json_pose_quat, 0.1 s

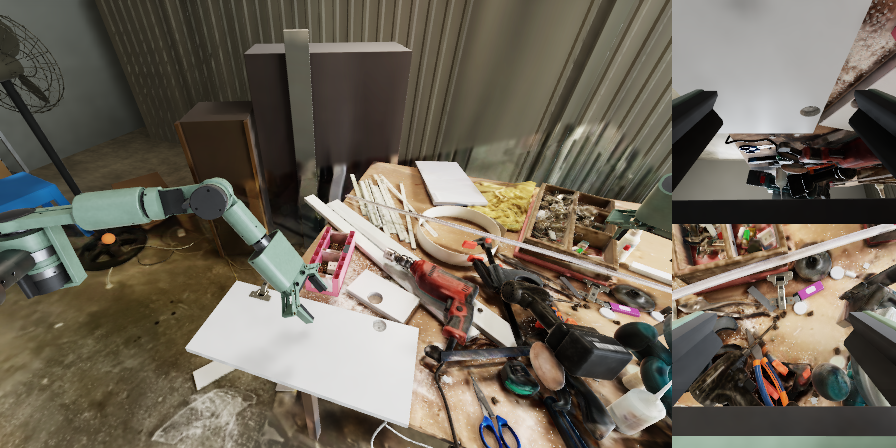R 529 -621 263, 32 -38 -87, -76 -65 0, 75. L 516 42 100, -18 -55 -81, 95 -31 0, 75. Base. Camera 101 -1 661, 79 0 -61, -1 -100 0
{"right": {"position": [0.529, -0.621, 0.263], "rotation": [0.108, 0.879, -0.403, 0.233], "gripper": 0.075}, "left": {"position": [0.516, 0.042, 0.100], "rotation": [0.178, 0.770, 0.561, -0.247], "gripper": 0.075}, "base": [0.000, 0.000, 0.000]}

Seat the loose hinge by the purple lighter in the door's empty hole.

{"right": {"position": [0.529, -0.621, 0.261], "rotation": [0.109, 0.879, -0.402, 0.231]}}
